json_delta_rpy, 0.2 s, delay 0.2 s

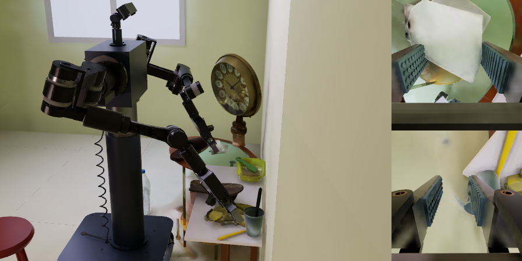R 527 -508 138, 55 11 -83, -43 89 -17, 31. L 398 212 91, 38 34 -86, 48 -87 -13, 57. Camera 525 -1775 909, -10 93 -34, 99 11 0

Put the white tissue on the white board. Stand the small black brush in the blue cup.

{"right": {"position": {"x": -21.5, "y": 22.6, "z": -19.5}, "rotation": {"roll": -0.3, "pitch": 10.3, "yaw": 2.3}, "grip": 0.38}, "left": {"position": {"x": -0.9, "y": -54.0, "z": -1.5}, "rotation": {"roll": -0.6, "pitch": -0.4, "yaw": -4.6}, "grip": 0.63}}
